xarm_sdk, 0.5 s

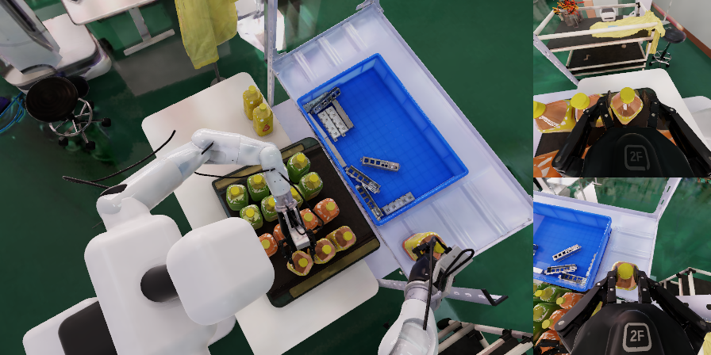R 694 -242 512, 73 19 -66, 29 -96 4, 30. L 366 -114 246, -7 -81 -58, -100 9 0, 66. Camera 235 -75 1446, 13 24 -96, 89 -46 0
right.set_servo_cartesian([693.9, -242.4, 511.6, 176.1, -48.5, 19.7])
right.set_gripper_position(267)
left.set_servo_cartesian([365.8, -114.4, 246.2, 179.9, -54.9, -95.1])
left.set_gripper_position(590)

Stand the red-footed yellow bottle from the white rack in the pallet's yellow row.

right.set_servo_cartesian([692.4, -242.8, 530.4, 177.8, -45.5, 18.1])
right.set_gripper_position(0)
left.set_servo_cartesian([366.0, -80.9, 273.1, 180.2, -54.9, -94.6])
left.set_gripper_position(594)
